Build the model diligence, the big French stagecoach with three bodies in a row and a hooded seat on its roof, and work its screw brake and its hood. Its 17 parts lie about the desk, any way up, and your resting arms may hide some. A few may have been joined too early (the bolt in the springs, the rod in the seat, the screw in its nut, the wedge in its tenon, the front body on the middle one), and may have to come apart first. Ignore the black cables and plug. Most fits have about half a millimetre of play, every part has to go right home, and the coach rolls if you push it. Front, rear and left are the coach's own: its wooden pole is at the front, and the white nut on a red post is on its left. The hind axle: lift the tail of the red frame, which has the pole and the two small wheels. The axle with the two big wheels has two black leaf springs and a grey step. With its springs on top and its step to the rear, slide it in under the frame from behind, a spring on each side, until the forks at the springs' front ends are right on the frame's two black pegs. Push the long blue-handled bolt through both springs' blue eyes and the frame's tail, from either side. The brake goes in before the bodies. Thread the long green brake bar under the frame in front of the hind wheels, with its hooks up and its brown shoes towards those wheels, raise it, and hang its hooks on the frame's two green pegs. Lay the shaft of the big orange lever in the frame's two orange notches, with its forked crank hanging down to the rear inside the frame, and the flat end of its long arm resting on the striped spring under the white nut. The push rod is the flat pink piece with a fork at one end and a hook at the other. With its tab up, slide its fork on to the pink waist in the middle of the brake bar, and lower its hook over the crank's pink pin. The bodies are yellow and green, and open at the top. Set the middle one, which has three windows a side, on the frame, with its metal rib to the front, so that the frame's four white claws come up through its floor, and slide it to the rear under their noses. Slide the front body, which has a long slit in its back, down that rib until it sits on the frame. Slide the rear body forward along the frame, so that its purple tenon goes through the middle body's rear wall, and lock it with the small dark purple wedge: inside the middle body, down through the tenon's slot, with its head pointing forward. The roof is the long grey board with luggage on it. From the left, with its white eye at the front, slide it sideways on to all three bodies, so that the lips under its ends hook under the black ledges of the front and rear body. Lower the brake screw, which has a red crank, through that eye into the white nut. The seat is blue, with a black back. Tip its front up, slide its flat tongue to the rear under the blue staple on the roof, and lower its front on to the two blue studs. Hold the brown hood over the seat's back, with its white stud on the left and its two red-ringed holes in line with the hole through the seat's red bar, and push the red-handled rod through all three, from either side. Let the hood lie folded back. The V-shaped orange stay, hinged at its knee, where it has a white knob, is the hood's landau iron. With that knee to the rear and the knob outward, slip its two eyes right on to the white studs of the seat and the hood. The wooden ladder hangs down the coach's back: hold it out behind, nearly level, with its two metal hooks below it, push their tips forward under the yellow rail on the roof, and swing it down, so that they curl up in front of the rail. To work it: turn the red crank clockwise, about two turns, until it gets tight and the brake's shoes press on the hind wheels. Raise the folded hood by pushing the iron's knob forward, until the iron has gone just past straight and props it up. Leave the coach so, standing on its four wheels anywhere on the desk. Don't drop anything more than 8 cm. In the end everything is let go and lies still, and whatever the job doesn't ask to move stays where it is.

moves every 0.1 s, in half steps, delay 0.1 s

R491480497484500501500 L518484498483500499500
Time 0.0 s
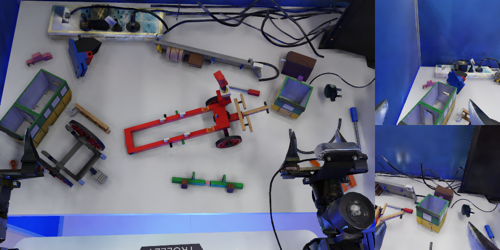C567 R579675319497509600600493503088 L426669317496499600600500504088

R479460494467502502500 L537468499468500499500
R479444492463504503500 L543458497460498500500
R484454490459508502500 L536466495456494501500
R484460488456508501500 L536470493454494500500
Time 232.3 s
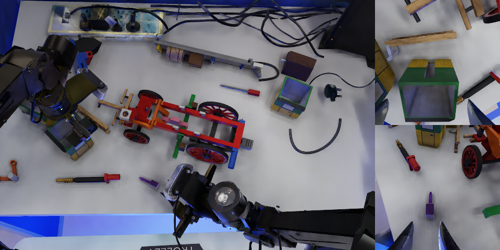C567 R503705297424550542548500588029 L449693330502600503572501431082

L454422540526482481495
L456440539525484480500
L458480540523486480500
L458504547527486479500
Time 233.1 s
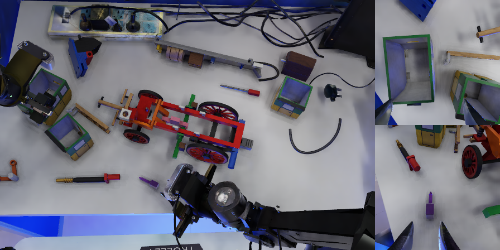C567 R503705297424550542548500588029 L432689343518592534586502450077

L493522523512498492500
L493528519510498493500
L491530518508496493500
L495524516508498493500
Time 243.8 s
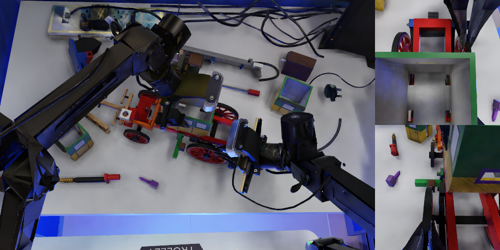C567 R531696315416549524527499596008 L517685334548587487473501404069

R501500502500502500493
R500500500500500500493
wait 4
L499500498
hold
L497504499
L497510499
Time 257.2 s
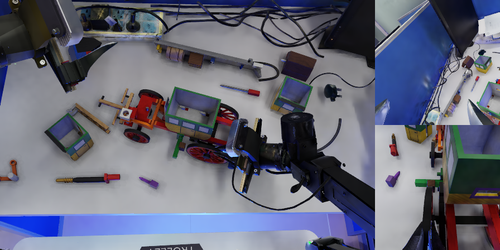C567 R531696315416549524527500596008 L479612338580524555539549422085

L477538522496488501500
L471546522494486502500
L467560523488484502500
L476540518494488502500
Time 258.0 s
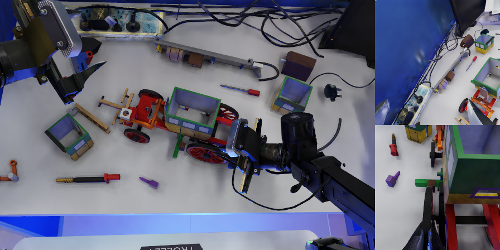C567 R531696315416549524527500596008 L471635343572536559546538420085

L474538512494488502500
L471548509492486502500
L465566509488484502500
L473542508494488502500
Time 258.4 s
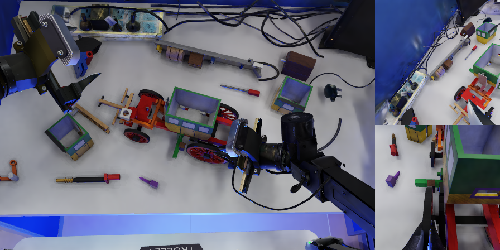C567 R531696315416549524527500596008 L467646343569542559550531419085

L475540506494488502500
L471550503492488502500
L465566501489486504500
L474542504492488502500
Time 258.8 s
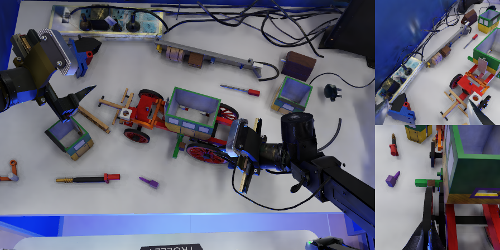C567 R531696315416549524527500596008 L462657342565548559554525420085

L475540501494488502500
L472552496492488502500
L466568492487486504500
L474542498493488504500
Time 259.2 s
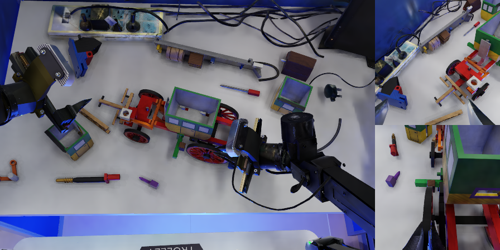C567 R531696315416549524527500596008 L458668340562554558558519421085

L475542493494488502500
L473552488492488502500
L469564482486486502500
L477542493492490502500
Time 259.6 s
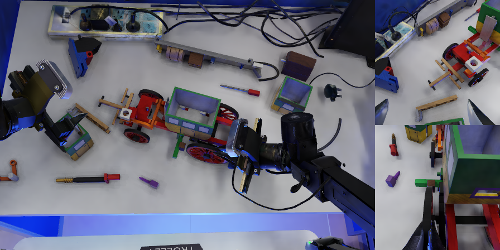C567 R531696315416549524527500596008 L455678336558559556562512423085

L476540489493490504500
L474552483490488503500
L471562475487486504500
L479542486493490504500
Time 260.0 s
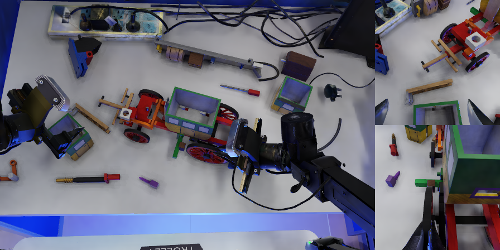C567 R531696315416549524527500596008 L451688331555564553566506425085

L482532489495490504500
L482530489497492503500
L482532489494492502500
L483524493497492503500
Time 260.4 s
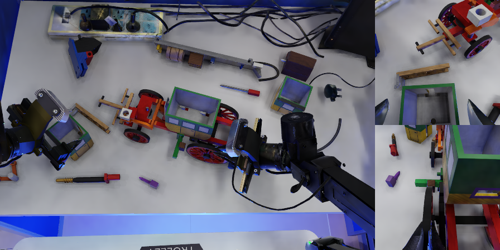C567 R531696315416549524527500596008 L449695327553567552568502427085

L486520496499494503500
L487518498499494503500
L489514499499494503500
L489514497499494503500
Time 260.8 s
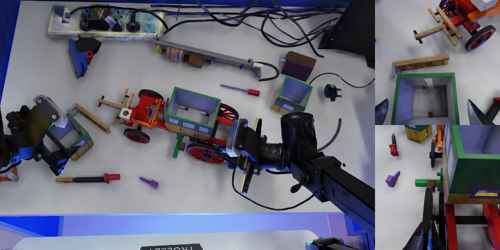C567 R531696315416549524527500596008 L448698326552569551570501428085

L489516497499494503500
L489516497497494503500
L490510501
L490506503
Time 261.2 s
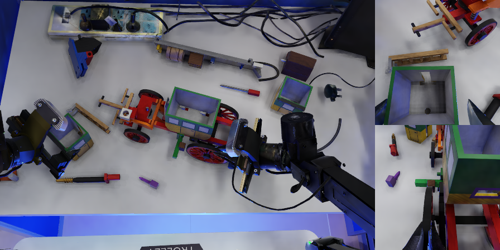C567 R531696315416549524527500596008 L447700325551570550570500429085

L490504503
L492504502
L492504502
L494502502
L497500503
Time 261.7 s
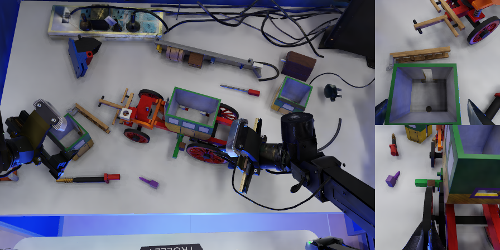C567 R531696315416549524527500596008 L446700325550570551571500430085

hold
hold
hold
hold
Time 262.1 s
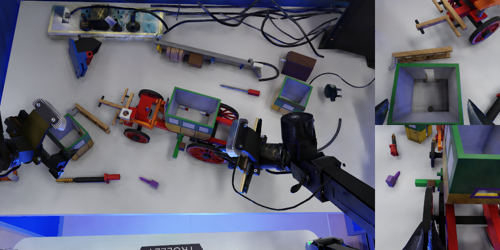C567 R531696315416549524527500596008 L446700325549570551572500430085

L507510508
L514522517
L516524518
L514518519
L512512517
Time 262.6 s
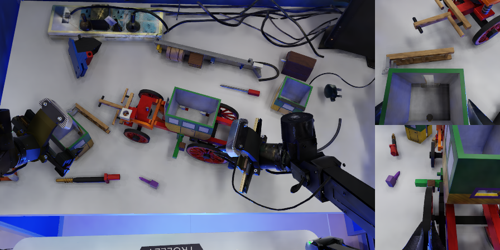C567 R531696315416549524527500596008 L449705328549571551572500430085

L507506510
L506506506
L506508506
L509510508
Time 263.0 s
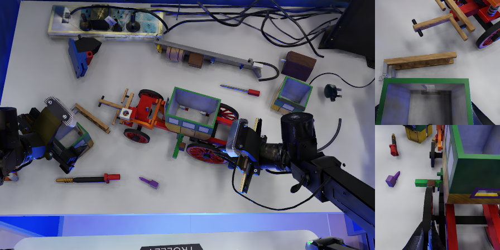C567 R531696315416549524527500596008 L450707329549570551572500430085

L509510510
L509510510
L504506507
hold
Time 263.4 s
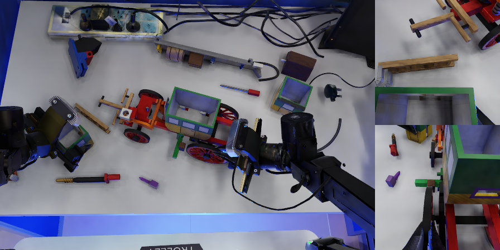C567 R531696315416549524527500596008 L451708331549570551572500430085

hold
hold
hold
L500500500500500500460
L502500499500500500460
